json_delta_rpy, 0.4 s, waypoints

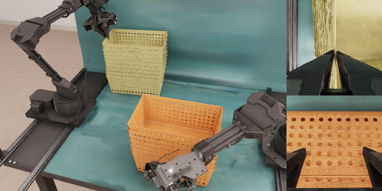R -272 -76 94, 61 0 -79, -1 100 -1, 70. L 264 368 288, 25 -23 -94, 9 -96 26, 2. Camera -789 -166 807, 75 26 -60, 30 -95 -4

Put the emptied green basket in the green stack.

{"right": {"position": {"x": -0.1, "y": 0.0, "z": -0.1}, "rotation": {"roll": 0.0, "pitch": -0.1, "yaw": 0.0}, "grip": 0.98}, "left": {"position": {"x": 0.2, "y": 0.1, "z": -1.2}, "rotation": {"roll": 0.4, "pitch": 0.1, "yaw": 0.0}, "grip": 0.38}}
